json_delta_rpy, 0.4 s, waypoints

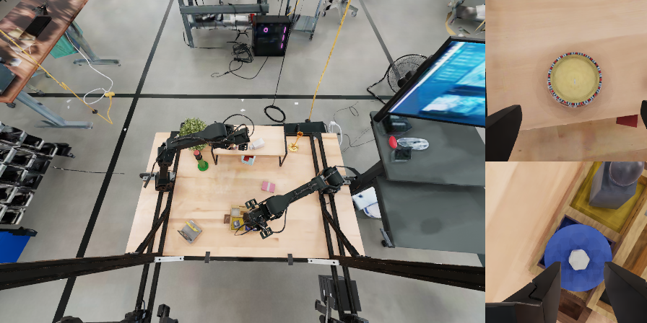R -197 -38 91, -16 30 -94, 89 46 0, 28. L 161 79 249, 49 -7 -87, -13 -99 1, 78. Camera -302 11 1037, 42 1 -91, 1 -100 0

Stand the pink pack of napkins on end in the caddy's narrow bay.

{"right": {"position": {"x": 109.9, "y": -63.0, "z": -14.7}, "rotation": {"roll": 15.9, "pitch": 3.3, "yaw": -22.6}, "grip": 0.36}, "left": {"position": {"x": 0.3, "y": 0.3, "z": 0.0}, "rotation": {"roll": 0.0, "pitch": 0.0, "yaw": -0.1}, "grip": 1.00}}
